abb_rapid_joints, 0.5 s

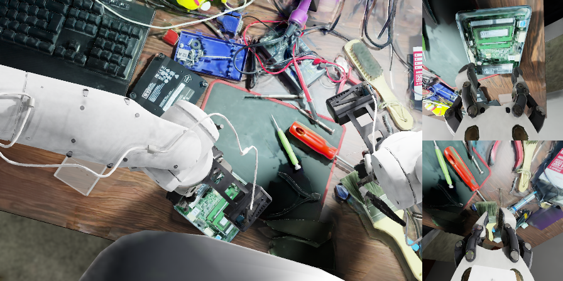R joints -30 -37 22 -112 -34 14 84, 398 -216 97, 22 0 -98, 65 -75 15, 21. L joints 1 -62 22 -107 32 -29 -53, 284 51 54, -7 -15 -99, -90 44 0, 73. Camera 184 5 1008, 18 5 -98, 26 -97 0
T_ROB_R: MoveAbsJ [-29.7,-36.8,22.2,-111.5,-34.2,14.3,84.0], vmax, fine, tool0;
T_ROB_R: g_MoveTo 21.5;
T_ROB_L: MoveAbsJ [1.0,-62.3,22.1,-107.3,32.1,-29.0,-53.0], vmax, fine, tool0;
T_ROB_L: g_MoveTo 72.8;

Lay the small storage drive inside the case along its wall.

T_ROB_R: g_MoveTo 21.6;
T_ROB_L: MoveAbsJ [2.3,-62.8,22.7,-105.9,33.8,-29.0,-51.7], vmax, fine, tool0;
T_ROB_L: g_MoveTo 60.3;
